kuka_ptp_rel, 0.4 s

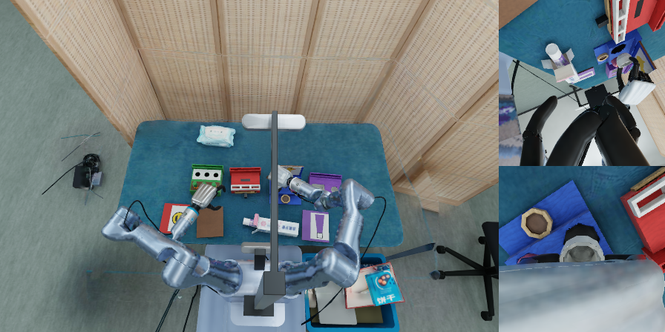R joints 68 -82 -3 -77 -75 41 -22, 454 -92 88, 1 2 -100, 51 86 3, 49, tips -10 92 122, -25 130 144, -25 80 84, -39 82 69, -57 80 62. L joints -32 -70 8 -114 78 79 17, 325 163 180, -2 -83 -56, 91 -25 34, 61, tips 32 85 126, 57 134 144, 46 80 85, 53 84 62, 67 80 48. Camera -134 30 1366, 47 1 -88, 3 -100 0

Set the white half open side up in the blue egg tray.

R: PTP_REL {A1 0.19, A2 -2.34, A3 -0.41, A4 2.90, A5 -0.43, A6 -0.81, A7 0.47}
R: GRIP(38.3)
L: PTP_REL {A1 5.54, A2 -0.59, A3 2.00, A4 0.32, A5 2.97, A6 5.48, A7 8.86}
L: GRIP(67.0)
